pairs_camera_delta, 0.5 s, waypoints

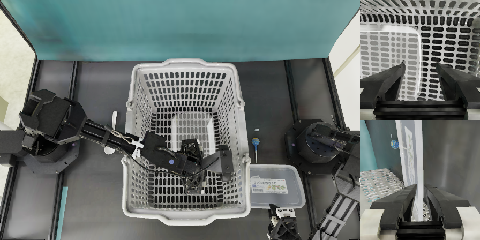R 285 273 861, -1 -52 85, 0 85 52, 7. L 61 149 870, 30 21 93, 7 97 -25, 44. Camera 992, -1 -40 -92

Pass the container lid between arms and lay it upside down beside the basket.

R: position x=+0 y=+20 z=+34 rotation rx=-0.2 ry=-0.1 rz=+0.1 grip=+48 | L: position x=-17 y=+18 z=+57 rotation rx=-0.8 ry=-0.7 rz=+2.1 grip=-1
